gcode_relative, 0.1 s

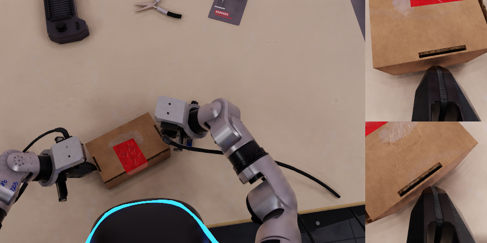R 349 -27 30, 15 67 -73, 97 -25 -3, 0. L 284 131 37, 11 -68 -72, -98 -19 3, 0. Camera 30 -26 815, 40 -5 -92, -13 -99 0

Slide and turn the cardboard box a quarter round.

T1 G91 G1 X7.0 Y2.1 Z-0.5 A0.1 B0.0 C-1.3 S0.0
T2 G91 G1 X2.5 Y1.3 Z0.1
